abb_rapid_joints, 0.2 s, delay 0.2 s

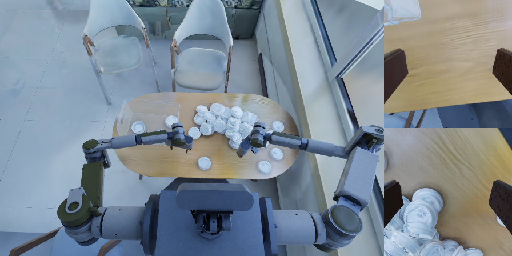R joints -20 53 -112 -109 -85 30, 390 -234 143, 0 -1 -100, -71 71 -1, 84. L joints 26 72 -94 -65 85 -67, 410 131 87, 0 2 -100, -19 -98 -2, 84. Camera -18 35 1268, 43 2 -90, 3 -100 -1
T_ROB_R: MoveAbsJ [-19.7,53.1,-111.6,-109.1,-85.2,30.3], vmax, fine, tool0;
T_ROB_R: g_MoveTo 84.0;
T_ROB_L: MoveAbsJ [25.7,72.3,-94.4,-64.6,85.5,-66.9], vmax, fine, tool0;
T_ROB_L: g_MoveTo 84.0;

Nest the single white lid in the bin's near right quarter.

T_ROB_L: MoveAbsJ [34.6,93.0,-80.4,-55.3,86.2,-65.9], vmax, fine, tool0;
